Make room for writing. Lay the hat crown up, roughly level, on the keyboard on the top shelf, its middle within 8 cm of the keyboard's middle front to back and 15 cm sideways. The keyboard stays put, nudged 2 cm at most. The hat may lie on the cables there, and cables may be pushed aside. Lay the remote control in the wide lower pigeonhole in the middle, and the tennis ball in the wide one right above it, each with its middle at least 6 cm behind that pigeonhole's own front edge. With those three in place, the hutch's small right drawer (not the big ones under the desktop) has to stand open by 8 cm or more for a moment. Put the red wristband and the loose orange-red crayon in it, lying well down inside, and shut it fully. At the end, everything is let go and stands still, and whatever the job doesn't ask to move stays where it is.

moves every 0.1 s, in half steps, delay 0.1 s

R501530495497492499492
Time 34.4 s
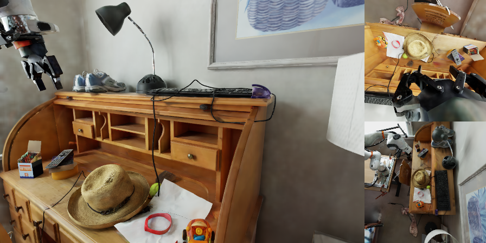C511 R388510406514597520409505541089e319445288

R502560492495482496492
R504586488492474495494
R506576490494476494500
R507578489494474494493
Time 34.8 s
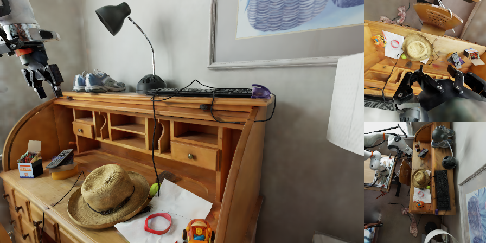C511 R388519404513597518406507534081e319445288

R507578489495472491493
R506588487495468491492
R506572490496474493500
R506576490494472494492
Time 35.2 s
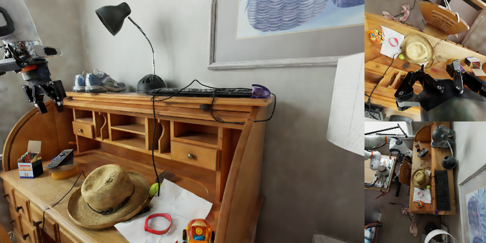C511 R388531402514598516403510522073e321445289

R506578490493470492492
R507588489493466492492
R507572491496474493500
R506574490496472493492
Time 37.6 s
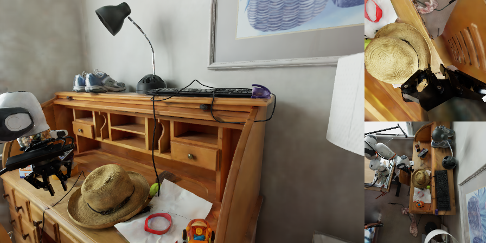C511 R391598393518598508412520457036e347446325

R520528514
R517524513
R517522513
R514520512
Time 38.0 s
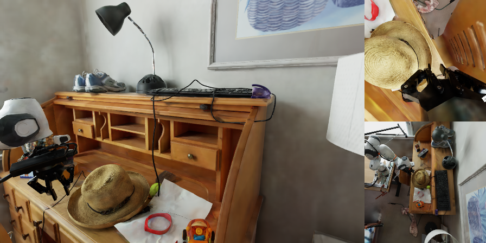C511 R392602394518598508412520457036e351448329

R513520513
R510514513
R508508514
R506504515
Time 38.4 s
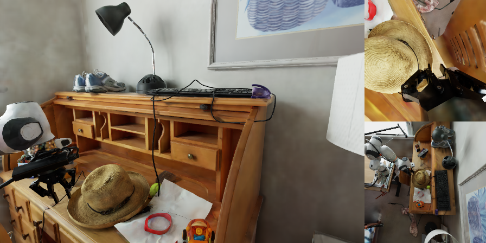C511 R393605394518598508412519457036e353450332

R505500513
R505498513
R506498510
R505498509
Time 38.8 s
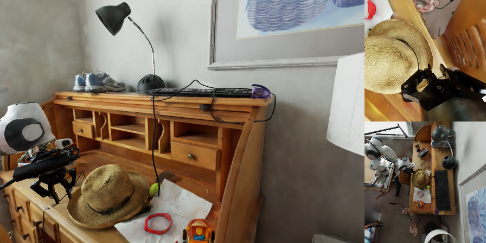C511 R393605394518598509412520457036e354450332

R504500507
R502500503
hold
hold
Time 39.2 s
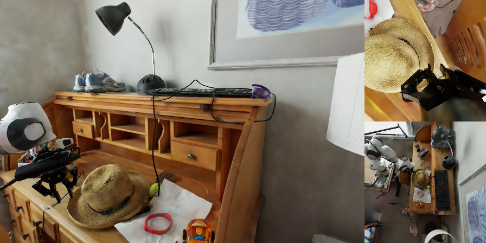C511 R394605395518598509412521458036e354450333

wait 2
R503514501
R505528501
R504528502
R505534504
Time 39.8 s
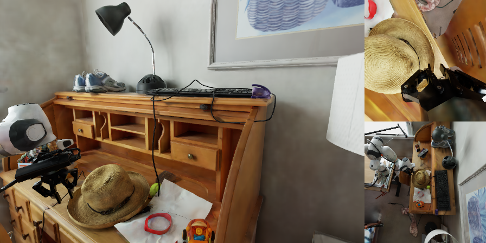C511 R394606395519598510412521458036e355451334

R506534506
R507532508
R506524506
R506522506
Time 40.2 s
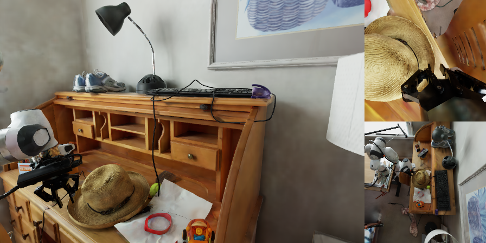C511 R395611395518598509412520458036e357454339

R506520506
R506520506
R506520506
R506520506
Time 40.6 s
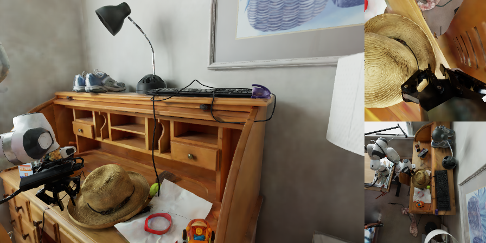C511 R395614396518598509412520458036e358456342

R503516505
R502510503
R502506503
R502502503500498500464
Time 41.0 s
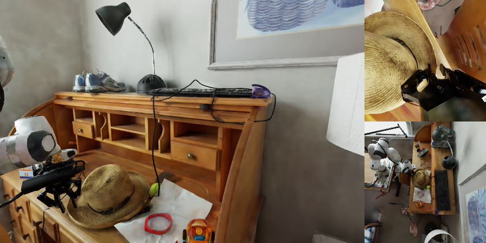C511 R396615396518598509412520458036e359457345

R501500502500498500464
R501498502500498500466
R501498502500498500475
R500500500500498500485
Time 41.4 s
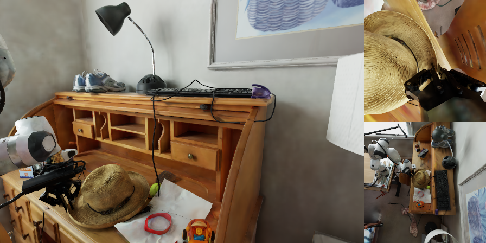C511 R396616396518598509412521458006e359457345

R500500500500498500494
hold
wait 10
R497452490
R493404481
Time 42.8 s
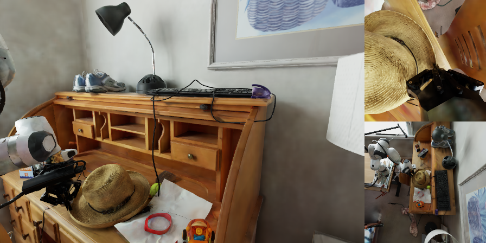C511 R396616396518598509412520456004e358457343

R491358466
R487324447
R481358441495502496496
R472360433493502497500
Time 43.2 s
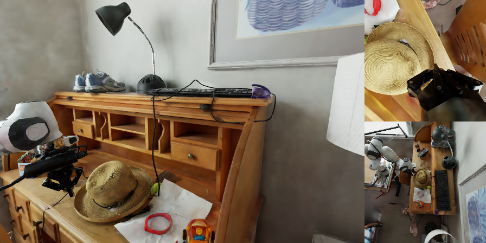C511 R398600398518598512412521457000e353450331

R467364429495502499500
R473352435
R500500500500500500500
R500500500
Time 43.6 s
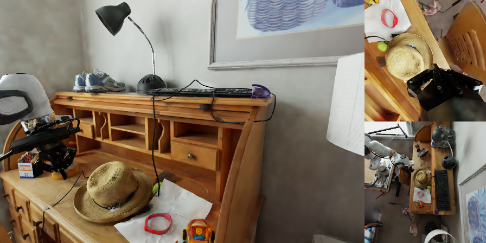C511 R398580393521597511413523457000e339443315

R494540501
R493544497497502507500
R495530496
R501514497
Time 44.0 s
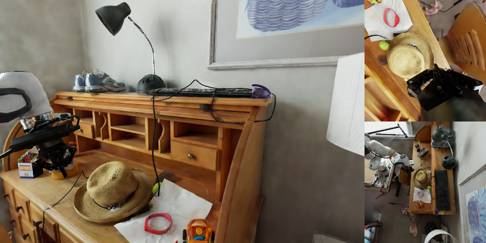C511 R398582394520597511413523456000e338443314

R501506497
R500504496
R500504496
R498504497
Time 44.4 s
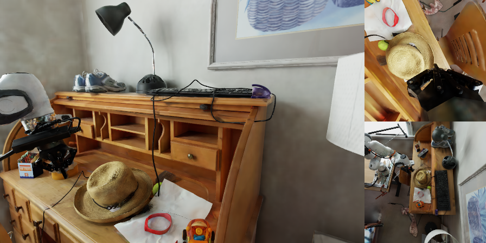C511 R398582394520597511413523456000e339443315

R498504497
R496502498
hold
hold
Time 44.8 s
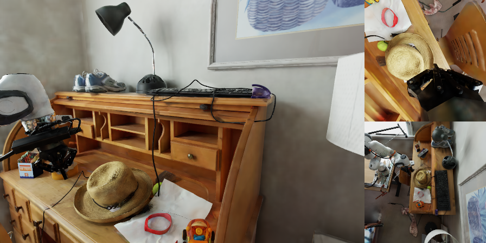C511 R398583393520597511413522456000e339443315

hold
R494528510498500501536
R491556520497500502536
R489564525497500502534
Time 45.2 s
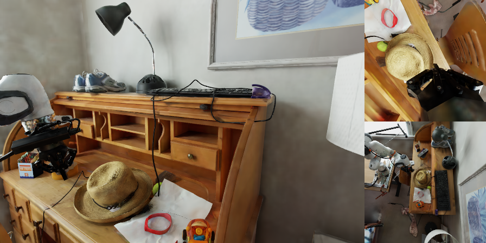C511 R398585393520598509413522457011e341444317

R490578534498500504525
R493580539499500505516
R495576538500500504507
R498556532
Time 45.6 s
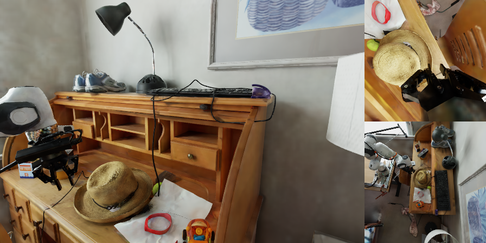C511 R396595396518598507412520456036e348446325

R501548525
R502540520
R502536515
R501534513
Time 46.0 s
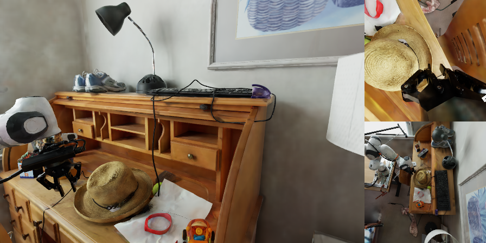C511 R396602398518598507412519456036e353449332

R498528515
R498526515
R498522515
R497522514
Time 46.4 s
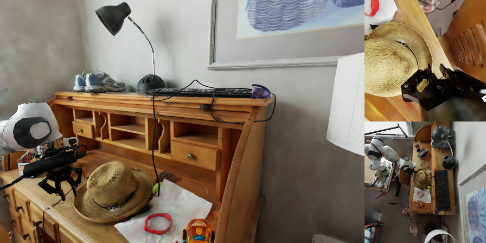C511 R396606398518598507412519456036e356451335

R497520514
R496514512
R496508512
R497504511
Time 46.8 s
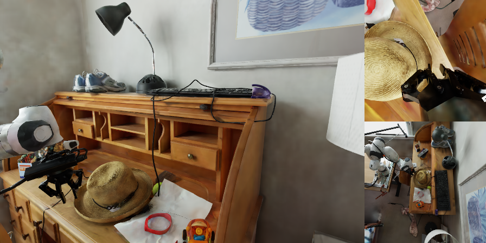C511 R396608398518598507412519457036e357453337

R497502511
R497500511
R496500509
R497500507
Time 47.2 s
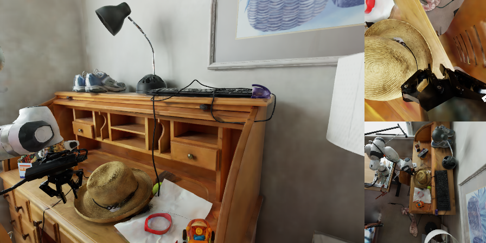C511 R396608399518598508412519456036e357453338

hold
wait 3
R503512501
R507522503
R507520503
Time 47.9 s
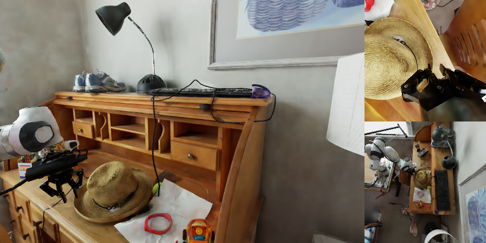C511 R396609400518598508412520456036e357454339

R508524505
R509524507
R509524507500498500500
R506518506
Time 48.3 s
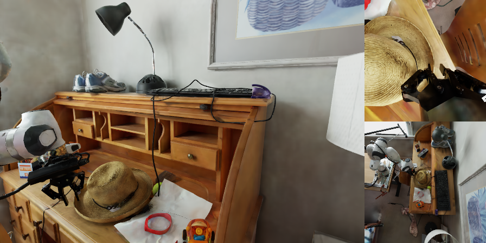C511 R397612400517598508412519456036e359455341

R506518506
R506516506
R506518506
R506518506502498499500
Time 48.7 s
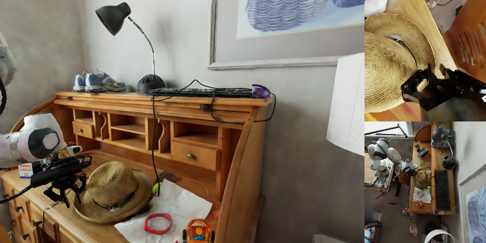C511 R397614401517598508412519456036e360457344

R505514504
R504508502
R501504502
hold
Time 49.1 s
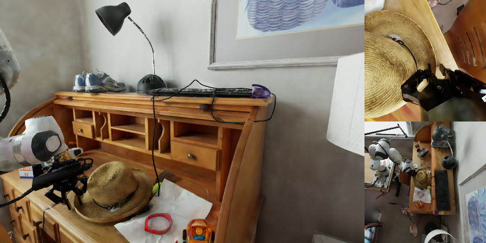C511 R398616401517598509413520455036e361459346

R501498502500500500464
R501498502500500500464
R500500500500500500467
R500500500500500500476
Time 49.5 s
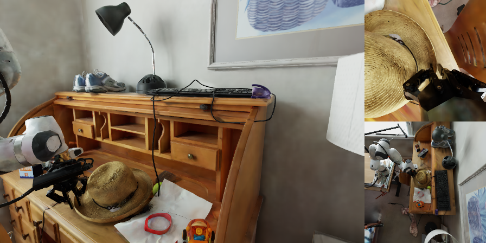C511 R398616402518598509413520455019e361459346

R499500498500500500485
R499500498500500500495
R499500498500500500495
R499500498500500500495
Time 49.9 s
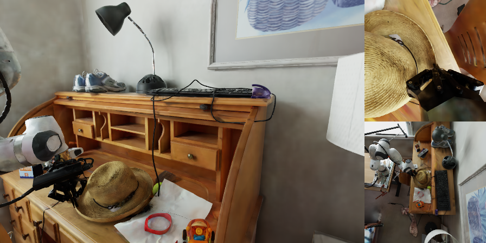C511 R398616402518598509413520455005e361459346

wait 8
R497482495
R494464490
R490440483
R488420477
R488398465
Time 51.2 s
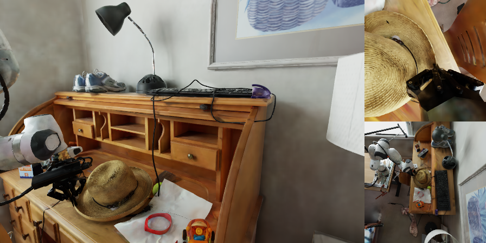C511 R397613402517598510412520456005e359456342

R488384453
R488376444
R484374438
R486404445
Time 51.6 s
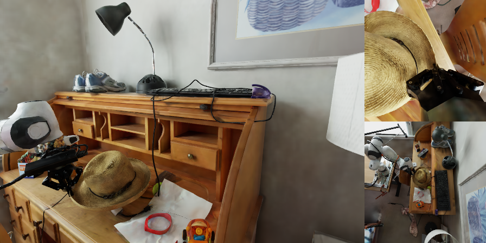C511 R396601399517598510412520457005e354450332

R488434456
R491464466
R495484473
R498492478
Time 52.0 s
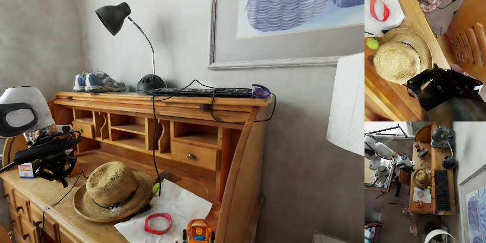C511 R395592396518598511412521457000e346445323

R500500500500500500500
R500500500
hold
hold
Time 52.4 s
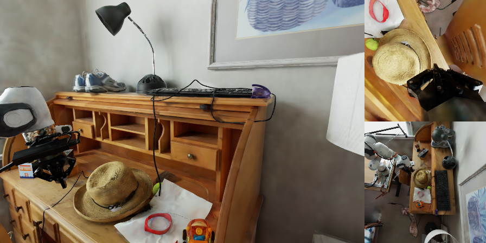C511 R395592395518598510412521456000e345445322

hold
R511516498501488497517
R519528493502480496517
R524540490502476496515
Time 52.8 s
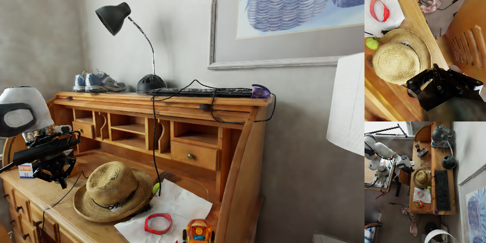C511 R395592395519598511414521454007e346445323

R519538493502482499506
R519536496502482499517
R517532501503482501517
R519528505502482499514
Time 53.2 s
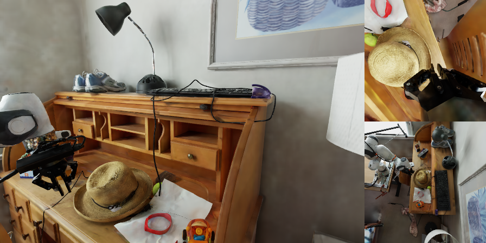C511 R397597392519597513419523445028e350447325

R521526504502484499506
R522526506502484499500
R523524507502486499500
R523524507502486499500
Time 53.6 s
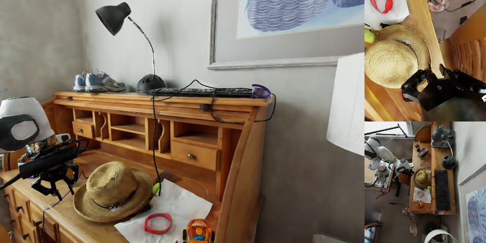C511 R398599391518597514423523441034e353448326

R521522508502488499500
R518518510502490499500
R513512511502492499500
R512510512502494499500
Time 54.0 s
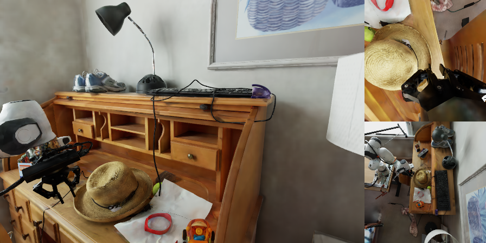C511 R400601390518597515425523438034e355449327

R510508513
R510506513
R507506512
R503506510
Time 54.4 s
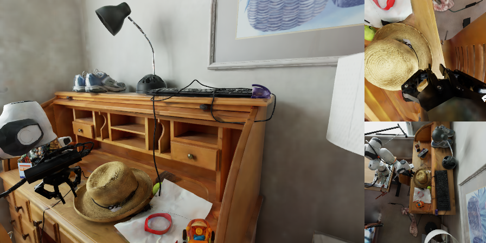C511 R401602391518597516426524437034e356449328

R501504506
hold
hold
hold
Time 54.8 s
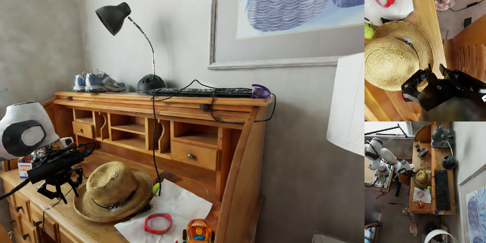C511 R401603392518597516427524437034e357450330

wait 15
R498500497
R498500497
hold
hold
hold
